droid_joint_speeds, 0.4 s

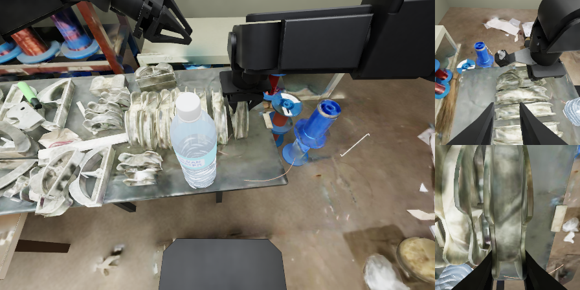R joints -79 15 97 -96 -106 -73 61, 541 -31 83, 0 0 -100, 12 -99 0, 30. L joints 79 -38 -81 71 80 -56 -35, 618 93 224, 2 -80 -59, -100 -3 0, 29. Torso joints 20. Base. Camera 219 25 456, 50 0 -87, 1 -100 0

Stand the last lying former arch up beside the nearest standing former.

[0.05, 0.00, 0.01, 0.02, 0.01, 0.01, -0.02, 1.00, 0.00, 0.00, 0.00, 0.00, 0.00, 0.00, 0.00, 0.70, 0.000, 0.000, 0.000, 0.000]
